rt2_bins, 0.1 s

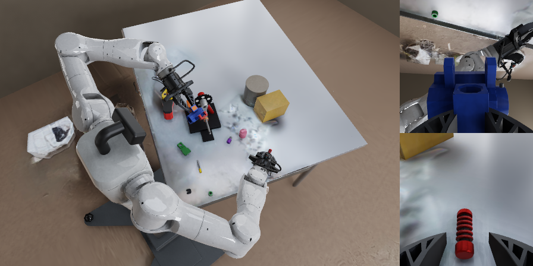R 594 -199 13, 80 32 -50, 38 -93 0, 39. L 341 87 316, 8 -86 -50, 99 11 -4, 25. Camera -6 -449 1199, 30 41 -86, 81 -59 0

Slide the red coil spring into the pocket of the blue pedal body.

0 128 129 127 128 128 128 255 128 128 128 128 128 128 255
